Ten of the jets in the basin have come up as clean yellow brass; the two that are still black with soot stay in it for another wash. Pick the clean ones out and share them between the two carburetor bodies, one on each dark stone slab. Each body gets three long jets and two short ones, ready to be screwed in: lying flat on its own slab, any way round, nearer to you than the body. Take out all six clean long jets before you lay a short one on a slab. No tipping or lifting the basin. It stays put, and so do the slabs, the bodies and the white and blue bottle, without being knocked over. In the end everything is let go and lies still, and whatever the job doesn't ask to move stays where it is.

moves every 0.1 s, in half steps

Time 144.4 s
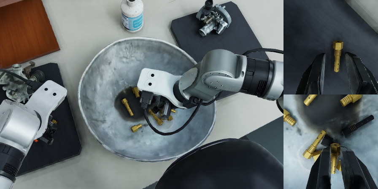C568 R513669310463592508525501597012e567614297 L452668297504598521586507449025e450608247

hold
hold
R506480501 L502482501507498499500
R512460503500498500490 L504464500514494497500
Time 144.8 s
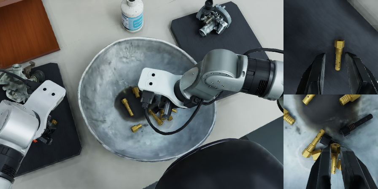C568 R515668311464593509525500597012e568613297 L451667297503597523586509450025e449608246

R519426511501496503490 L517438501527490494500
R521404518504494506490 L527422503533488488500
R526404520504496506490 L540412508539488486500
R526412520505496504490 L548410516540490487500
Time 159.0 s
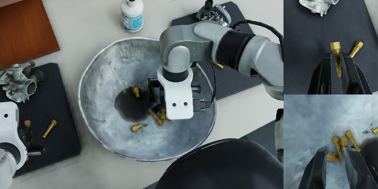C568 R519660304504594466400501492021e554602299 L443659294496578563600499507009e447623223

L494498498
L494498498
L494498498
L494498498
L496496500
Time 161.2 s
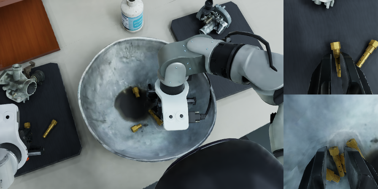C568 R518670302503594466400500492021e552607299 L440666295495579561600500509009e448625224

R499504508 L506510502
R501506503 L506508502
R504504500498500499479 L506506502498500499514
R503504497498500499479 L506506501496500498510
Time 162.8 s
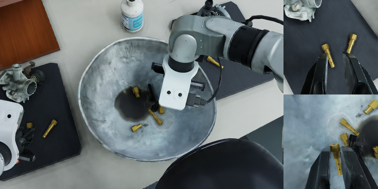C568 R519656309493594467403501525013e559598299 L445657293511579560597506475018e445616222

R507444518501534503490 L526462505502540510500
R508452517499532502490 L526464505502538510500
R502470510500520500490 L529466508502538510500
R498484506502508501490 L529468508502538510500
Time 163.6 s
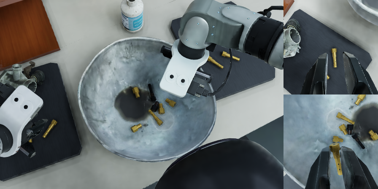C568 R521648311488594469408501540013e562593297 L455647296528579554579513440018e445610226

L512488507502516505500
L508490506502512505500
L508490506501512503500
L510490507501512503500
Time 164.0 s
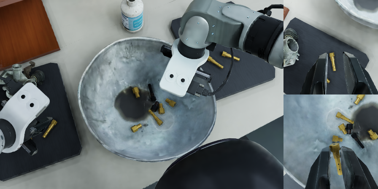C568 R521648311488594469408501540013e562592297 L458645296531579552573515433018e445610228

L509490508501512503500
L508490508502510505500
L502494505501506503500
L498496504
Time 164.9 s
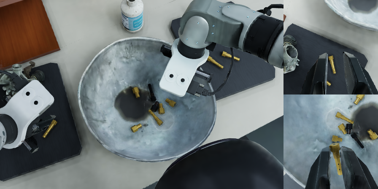C568 R521648311488594469408501540013e562592297 L459644297533580550569516429018e445610229

L497496503
L501498503
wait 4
R505490509499512502490 L514494504501510503506
R508480517499522502490 L528488506500520504506
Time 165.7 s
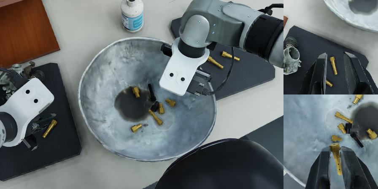C568 R521647312486594470410500543013e562592297 L460643298534580550567517427022e445610230

R514468523499534502490 L544486508499534506500
R519464528499540502490 L553490508497540507500
R525468528497542501490 L556496507497542507500
R528474525496542500490 L552500505494542508500
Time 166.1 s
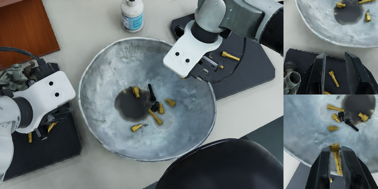C568 R524641317478594475422498563013e566589295 L470640300542581541546520413023e446609237

R534482528496542500490 L552506505494542508500
R537486531498542499490 L552512505496542509500
R539492530498542499490 L551522502495542511500
R542496529498544499490 L553526503495542511500
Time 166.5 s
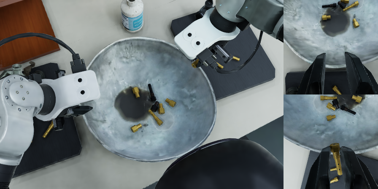C568 R530638322472594480440499580013e570588294 L480641302547584528521520404023e449610244

R546504529496544498490 L551530502497542512500
R547510527496542498490 L549536502497542512500
R547516527496542498490 L549538502497542512500
R549524523496544498490 L550540500497542512500
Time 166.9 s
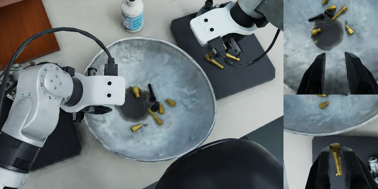C568 R538639327468594487462500593013e574588292 L490647303547587514495519402023e453612252

R550534520494544498490 L551540498497542512500
R551540518494544498490 L551540498497542512500
R547550512494542498490 L550540495497544512500e537494540
R545552511497540497490 L545538496499542513500e538492538
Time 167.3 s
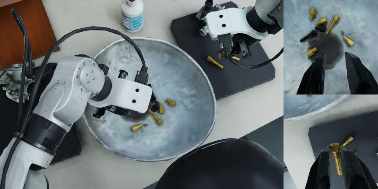C568 R546646331465594494488502599013e577590291 L499654303543590502468517407023e460613259

R531538505497528497490 L530526496499528508500
R525534502497524497490 L530524491496522505500
R523534501498522499490 L527520494498520506500
R524538500498522499490 L527518494499522506500
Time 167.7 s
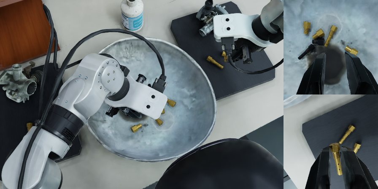C568 R550651332465594499503502600013e579592291 L505658302540591495454515413023e465614263

R520532500498518499490 L519516495499518506500
R514522497497512497490 L512510497500512504500
R512518497497510497490 L512508497498510504500e513484510
R512520497497510497490 L512508497498512504500e512482512
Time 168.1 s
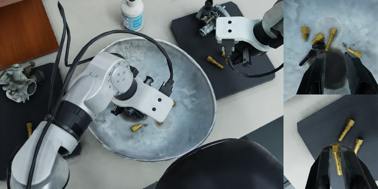C568 R551654332466594502510502599013e579593291 L507660302536593493447514416023e467613265

R512522497498510499490 L518510493497512501500
R512522497498512499490 L517512492497512501500
R511522496498512499490 L516510494499510502500
R511516496499508497490 L512506497499508502500
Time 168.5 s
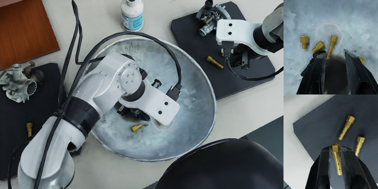C568 R552657332466594504516502599013e580594291 L510661301535593489441513420023e470613267

R509510495 L505502498
R509508495
R508506497
R508506497
R508506497
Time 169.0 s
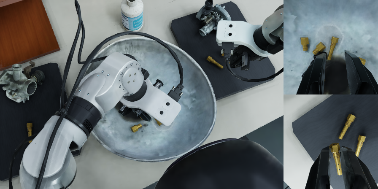C568 R553658332466594504517502599013e580594290 L510662301534593489440513421023e470613267

R506506496
R505504498
R503502499
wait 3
R503508499500504500490 L507514499498504499500
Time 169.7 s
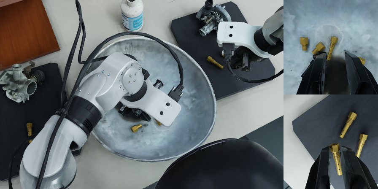C568 R553658332467594504518502598013e580594290 L511662301534593489440512421023e471613267

R504514500500510500490 L514528497498506499500
R504520502500514500490 L515540496500506500500
R500524500499518502490 L510544498502506501500
R497524501501518503490 L508540497
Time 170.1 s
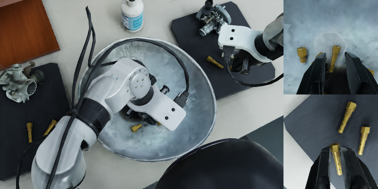C568 R555663332469595507526502596013e580595291 L514668300534593487436513424023e474616268

R493522501501516503490 L508536497
R490516502501512503490 L503528497
R490514502501510503490 L501522498
R491510501501508503490 L498514499
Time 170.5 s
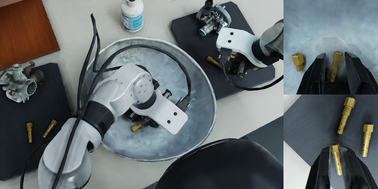C568 R555666332469595510534501594013e580596291 L515671300534593487436513424023e476618268

R491508501499506502490 L496510498
R491504501499504502517 L496508498499500502477
R493500501499502502517 L496506498499500502477
R495498502501500503513 L496506498499500502489
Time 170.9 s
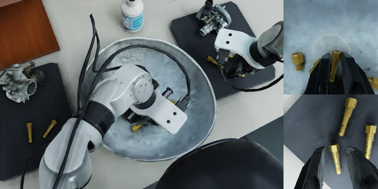C568 R555667332469595510535501594027e580597291 L515672300534593487436513424012e476618268

R496498500 L499506497499500502489
R496498500 L499506497499500502489
L497506497
L496506498
R501484498 L491486501498494499490
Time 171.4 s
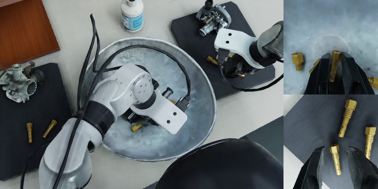C568 R554666332468594511535501594028e580596291 L515672300534593487436513424012e475617268

R502468496502502501500 L486468503496490500490
R495444491 L475442507494484498490
R487432484503502499500 L470422513496480494490
R475422476 L455414513496474494490
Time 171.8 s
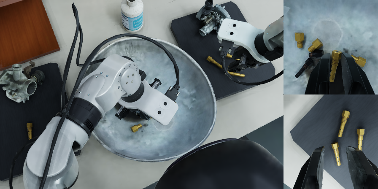C568 R552655331467593514538499593028e582592288 L508663302534593489445510417012e470613267

R469422471500502500500 L450414511498474495490e460442483
R463432471 L450422509498474495490e462444482
R461444470499500502500 L453436504497478497490
R476468481e501496498 L475464498497486497490
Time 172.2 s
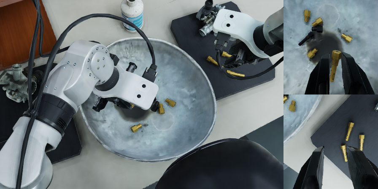C568 R547644327466593515538499592028e583587285 L498651303536593493458510410012e464605264

R486486487 L492480499499494497490
R496496498 L504490502
R498494504 L503490503
R501498503 L503490503
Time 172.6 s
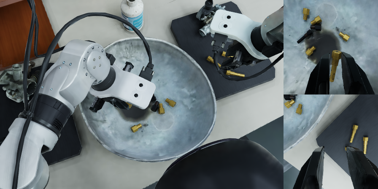C568 R545643325465593514538500593028e583588285 L498650303536593493459509409012e463604263

L503490503
L501492503
L501494503
L499496502
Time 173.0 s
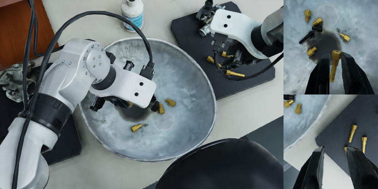C568 R545643326466593514538499593028e583588285 L498649303537593493459510409012e463604263

hold
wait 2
R489494495 L478484501501488498490
R478486491 L454466500503478499490
R468484484500498500500 L439460495502470501490
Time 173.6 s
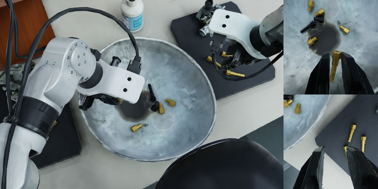C568 R544642325467593515538498593028e583587286 L492645304537593499468511406012e460602260

R457484479 L439464491502472501490
R462488482 L447472492500476500490
R459492478497496503500 L443482491500474500490
R456498477497496503500 L436490488500472500490e477482466
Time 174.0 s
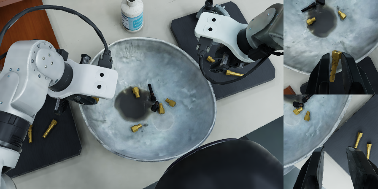C568 R538640322467593514536498593028e580586287 L480640302537593506485512402012e455598254

R458500477499494502500 L439496489500474500490e481482468
R459506478 L438510486498474499490
R458514475497496501500 L434520482498472499490
R462516477 L433520484498472499490
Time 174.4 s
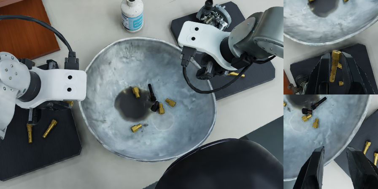C568 R531642319468594514533497594028e577586289 L468640300535593513502513401012e451597247

R466522479495498502500 L436528481497472501490
R469528480497498503500 L434534482497472501490
R471530481 L434534480499472502490
R473532482497498501500e488526517 L437538479499472502490
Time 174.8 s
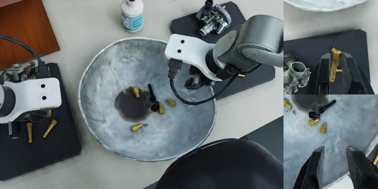C568 R526648316468594512531499595028e574588292 L457645297532593518519512403012e448598242

R477536483e488530517 L433540478499470502490
R478528486 L440540478499472502490
R479518489499500502500 L447538482499474502490
R483520488 L455536483499476502490
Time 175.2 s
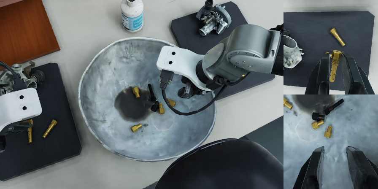C568 R524654314469594511530499595028e572592294 L447651293528593524535513407012e447600238

R488520488 L461536485497478501490
R492518492 L467530486497480501490
R495512491 L474524489497486501490
R497512492 L482524490497488501490
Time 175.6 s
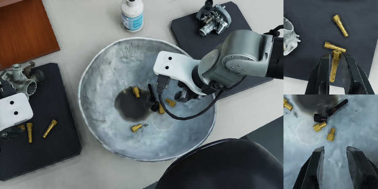C568 R523657313469594511530499595028e571594295 L442654292525593526544513411012e446602237

R497510492e501518503 L484524491497490501490
R497510492e500520504 L486524492497490501490
R493504495 L486524492497490501490
R491500501 L486524492497490501490
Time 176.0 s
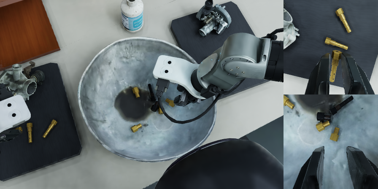C568 R522659311469594509531501595028e572597296 L440657292523593528548514413012e446603237

R496506498 L488524493498490499490
R496504498 L490520493498492499490
L494516493497494501490
L498512495
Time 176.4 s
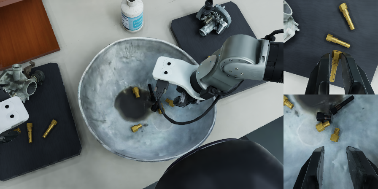C568 R522660311468594509531501595028e572597296 L439658292522593529551514415012e446604237

L501510494
L497510492
L497508492
L498506495
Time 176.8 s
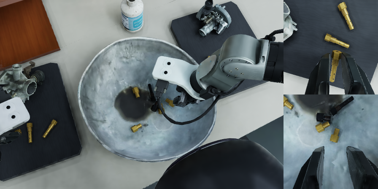C568 R522660311468594510531501595028e572597296 L439659291522593529552514415012e446604236

L497504497
L499504497
L499504497
hold
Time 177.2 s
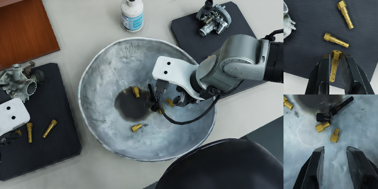C568 R522660311468594510531501595028e571597296 L439660291522593528552513416012e446604236

hold
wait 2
R497514503495504491500 L497506501500498500490
R494530504492508483500 L496514500500494500490
R495538507492512479500 L493522501500490500490
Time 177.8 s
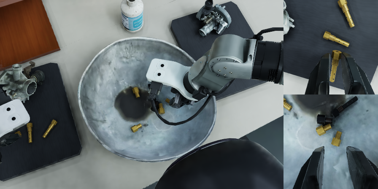C568 R520663311474596508532501595028e567599297 L438661290521594528554513417012e446604236

R502538510492512479500 L494524504500488500490
R503536508495508487500 L497524507501488498490
R504536506497506492500e487538505 L499522508501488498490
R503528503e499538502 L499518506501490498490
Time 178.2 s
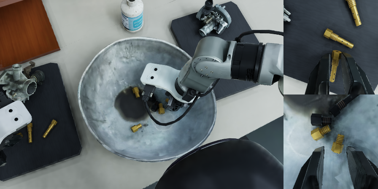C568 R520670311482598504535502593028e562602299 L437666291519594529559513420012e446606237

R499514508 L499514506501492498490
R498500510 L500510504501494498490
R500502504 L502508505501494498490
R501502503500500500472 L503504503501496498515
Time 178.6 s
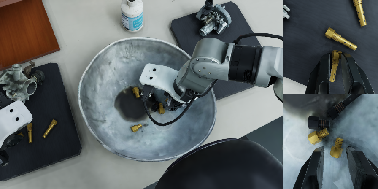C568 R520671312481598506536501593022e561605299 L437667291518594530562513423013e446607238

R502502501500500500472 L503502503501498498515
R502500501500500500486 L506500502501500498511
R502502501500502500486 L506500502
R502502501500502500486 L504500502
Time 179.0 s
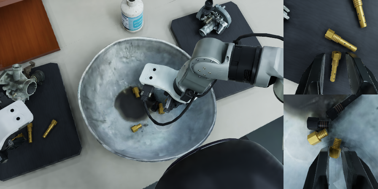C568 R520671312481598506536501593015e561605299 L437668292518594530562513423025e446607238

R503500499
hold
R501480498504494500490 L501484498
R501458498509488499490 L502468494497500501500
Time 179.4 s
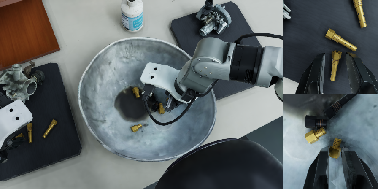C568 R520669313482598508535499594015e563604299 L437666292518593531562513423025e446606237

R505422504515480504490 L515442496
R507398509519478512490e540462487 L523426497
R519400517517482516490e554466480 L546424500496500498500
R521406527518486519490 L564428504494500498500
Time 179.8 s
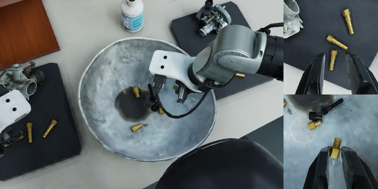C568 R524653315474595515526492596015e570598297 L442653292517594530563513423025e446600235

R514442519512492512490 L558450503
R499472508508494506490 L540472502
R492492499504496502490 L523486501498500499500
R493494501 L517486505
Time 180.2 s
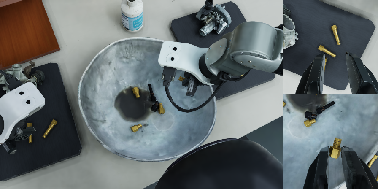C568 R525649317471594518524489596015e573596295 L449649292518594527563510423025e446596235

R494494499 L517486507
R494494499 L518486508
R496496500 L518484508500502500500
L517486507
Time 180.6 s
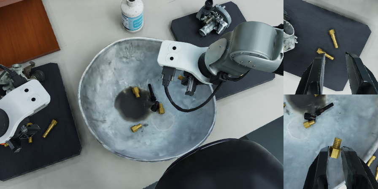C568 R525648317471594519524488596015e573596295 L451647292518595527563510423025e447596235

L508490506
L505494504
L505494504
L503494503
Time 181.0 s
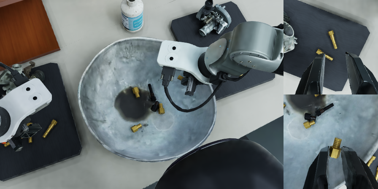C568 R525648317470594519524488596015e573596295 L452647292519595526563509423025e447595236

L503494503
L502494505
L500496504
hold
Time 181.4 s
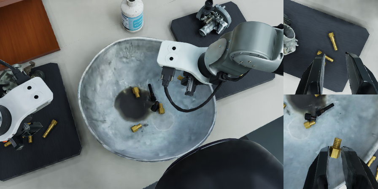C568 R525648317470594519524488596015e573595295 L452646293519594527562510422025e447595236

hold
hold
R509484510499498502490 L522494505
R517468521499496502490 L544488510498502499500
R533460540500494500490 L567484511496504498500
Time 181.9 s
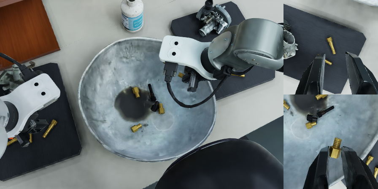C568 R525644318468593516522490597015e574594294 L457644294519595527561510422025e448594238

R545462548501496498490 L575482513494504498500
R541476542 L560486508494502498500
R549492543500494496490 L560492506494502498500
R560504548498492495490 L566494504494502499500
